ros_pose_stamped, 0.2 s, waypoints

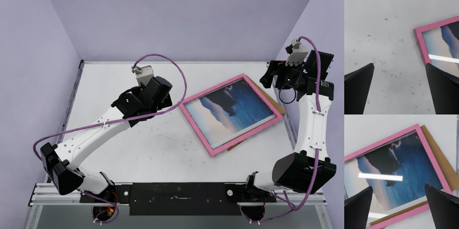R 379 -365 303, 83 19 -53, 14 -98 -13, 74. L 307 87 263, 81 -2 -58, 14 -96 23, 75. Camera -156 28 934, 51 0 -86, 0 -100 0
right_pose: {position: {x: 0.3788, y: -0.3650, z: 0.3033}, orientation: {x: -0.874, y: -0.028, z: -0.477, w: 0.091}}
right_gripper: {position: 0.0744}
left_pose: {position: {x: 0.3074, y: 0.0870, z: 0.2634}, orientation: {x: 0.882, y: 0.115, z: 0.451, w: 0.070}}
left_gripper: {position: 0.0746}

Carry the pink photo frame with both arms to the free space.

right_pose: {position: {x: 0.3943, y: -0.3837, z: 0.2656}, orientation: {x: -0.894, y: -0.080, z: -0.433, w: 0.079}}
right_gripper: {position: 0.0734}
left_pose: {position: {x: 0.3098, y: 0.0616, z: 0.2420}, orientation: {x: 0.891, y: 0.156, z: 0.421, w: 0.066}}
left_gripper: {position: 0.0741}
